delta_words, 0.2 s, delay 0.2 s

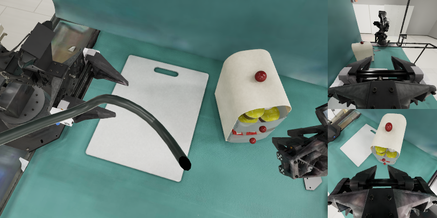R 256 540 207, -35 71 61, 90 9 43, 37. L -90 451 256, 96 10 -27, -27 -3 -96, 66. Camera 737, 0 89 45, 100 0 0

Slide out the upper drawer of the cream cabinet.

R left 5 down 14 away 14 tipaway 7 cw 12 tipright 3 close 1
